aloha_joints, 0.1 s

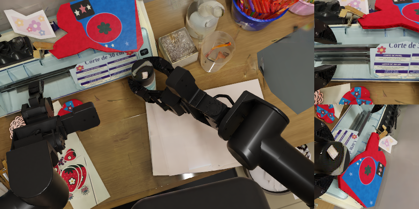R joints 13 -22 27 -123 -10 34 2, 408 -16 168, 72 52 -47, 58 -81 0, 54. L joints -29 57 -72 -130 -32 70 -29, 435 228 153, 64 0 -77, -77 1 -64, 40. Camera 150 23 1172, 16 -5 -98, -31 -95 0
[-0.508, 0.987, -1.253, -2.269, -0.552, 1.219, -0.510, 0.38, 0.220, -0.388, 0.467, -2.152, -0.180, 0.602, 0.035, 0.51]

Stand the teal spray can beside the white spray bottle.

[-0.508, 0.987, -1.253, -2.269, -0.552, 1.219, -0.510, 0.38, 0.222, -0.391, 0.460, -2.187, -0.186, 0.634, 0.033, 0.13]
